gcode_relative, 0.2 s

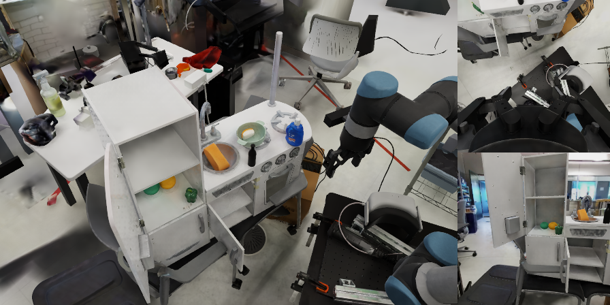R 343 -9 568, 3 1 -100, -61 -79 -3, 85. Camera 371 689 1312, 28 -62 -74, -91 -42 0

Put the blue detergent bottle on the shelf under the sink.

G91 G1 X26.8 Y-23.0 Z-16.5 A1.9 B-2.3 C4.0 S84.9
